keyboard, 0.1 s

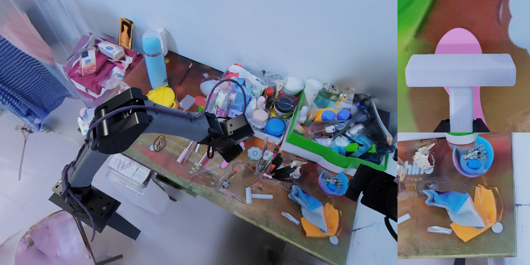R 357 487 140, 22 88 42, 87 2 -49, 90. L 115 782 381, 34 91 23, 57 0 -82, 11. Camera 800, 0 87 50, 100 0 0

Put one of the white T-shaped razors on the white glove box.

L> d1 r11 w1 l1 x11
